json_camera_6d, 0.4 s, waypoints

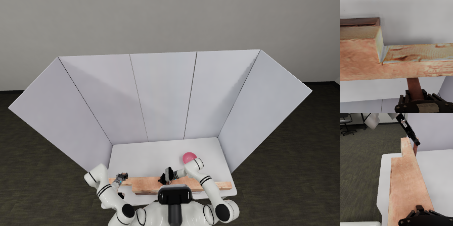R -85 569 1183, -72 47 50, -3 -75 66, 0. L -385 519 1189, -2 6 100, -100 1 -2, 30. Camera 1421, 1 -66 -75
{"right": {"position": [-0.085, 0.569, 1.183], "rotation": [-0.692, -0.462, -0.555, -0.030, -0.749, 0.661], "gripper": 0.000}, "left": {"position": [-0.385, 0.519, 1.189], "rotation": [0.013, 0.998, -0.059, -1.000, 0.012, -0.020], "gripper": 0.030}}

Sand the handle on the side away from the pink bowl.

{"right": {"position": [-0.082, 0.571, 1.185], "rotation": [-0.701, -0.458, -0.547, -0.028, -0.748, 0.663], "gripper": 0.000}, "left": {"position": [-0.360, 0.518, 1.190], "rotation": [0.016, 0.998, -0.058, -1.000, 0.015, -0.018], "gripper": 0.000}}
